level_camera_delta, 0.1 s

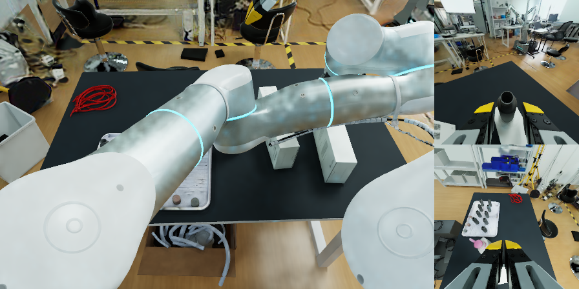R 83 355 701, -57 82 -1, -3 -1 100, 0. L 380 590 710, 34 71 61, 88 -1 -48, 46. Camera 757, 0 78 63, 100 -1 0

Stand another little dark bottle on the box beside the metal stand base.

L492494489500500500501
